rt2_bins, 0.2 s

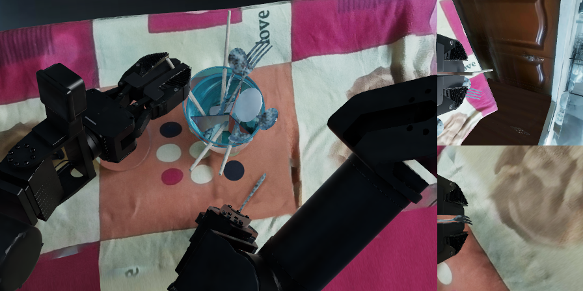R 262 -2 19, 21 -16 -96, 63 77 1, 9. L 464 55 225, 62 -72 -33, -70 -69 20, 4. Camera 167 37 903, 26 -4 -97, -14 -99 0

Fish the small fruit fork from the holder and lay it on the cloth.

0 128 128 128 128 128 128 255 127 128 128 128 128 128 255
